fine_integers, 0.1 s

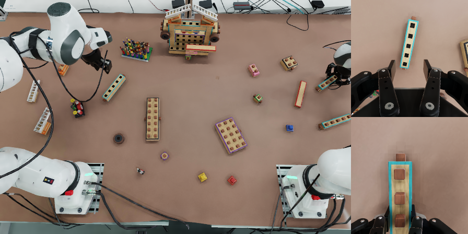R 516 -766 19, -1 -1 -100, -83 -55 1, 32. L 463 401 209, 2 -4 -100, -34 -94 3, 49. Camera -49 58 1044, 33 1 -95, 1 -100 -1
51565,-76574,1895,27536,-14814,-32,3221,46286,40086,20867,30613,-5404,438,4933

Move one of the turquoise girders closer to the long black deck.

51492,-75282,6824,27600,-14704,-26,0,46263,40092,20883,30613,-5401,416,4942
